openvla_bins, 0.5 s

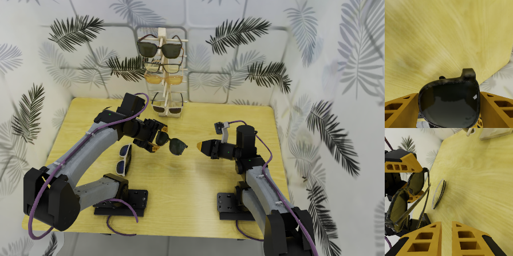R 30 65 827, -88 -16 44, 44 8 90, 5. L -119 39 829, 54 26 80, 43 -90 0, 55. Camera 871, 0 -52 -86

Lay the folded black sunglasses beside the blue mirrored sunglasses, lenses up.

129 89 171 186 121 103 60 122 134 144 132 129 201 125
